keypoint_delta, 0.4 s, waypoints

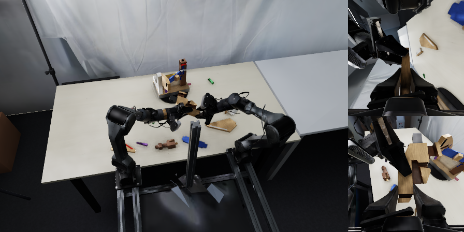R 126 956 789, -71 66 23, 20 -12 97, 35. L 79 950 799, 91 20 35, -28 94 18, 18. Camera 1146, 0 78 63, 100 0 0

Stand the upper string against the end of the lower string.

R500500500498501488503498512 L500500500503489498496512503
